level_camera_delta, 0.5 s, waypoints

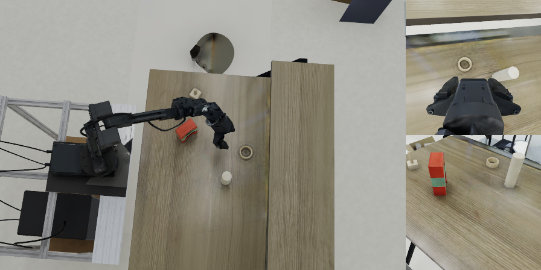R 69 1200 292, 45 83 -34, -29 -22 -93, 50. Camera 1323, 0 97 24, 100 0 0

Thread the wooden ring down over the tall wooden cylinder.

R554518497498536453501
